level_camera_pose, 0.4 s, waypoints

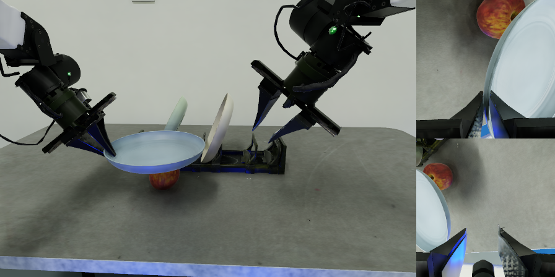R 95 147 465, -49 82 28, 70 57 -43, 29. L -192 208 522, 61 79 5, 79 -61 10, 6. Camera 326, 0 32 95, 100 0 0
R524537366451582528570557457029 L452552381561579505579439510006

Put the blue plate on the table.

R530536372441580512578560483034 L423559380558581506580441511000
